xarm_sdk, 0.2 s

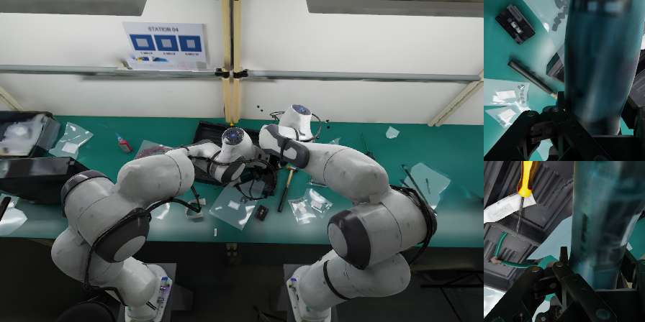R 436 -140 208, -13 28 -95, -91 -42 0, 54. L 418 -104 205, 13 -27 -95, 90 43 0, 58. Camera -99 -24 1189, 50 -2 -87, 0 -100 2
right.set_servo_cartesian([436.3, -140.4, 208.2, -179.7, 18.0, -64.8])
right.set_gripper_position(523)
left.set_servo_cartesian([418.0, -103.8, 205.4, 179.9, 17.7, 115.2])
left.set_gripper_position(559)

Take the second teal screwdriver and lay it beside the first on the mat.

right.set_servo_cartesian([436.3, -140.4, 208.3, -179.7, 18.0, -64.8])
right.set_gripper_position(136)
left.set_servo_cartesian([418.0, -103.8, 205.5, 179.9, 17.7, 115.1])
left.set_gripper_position(241)
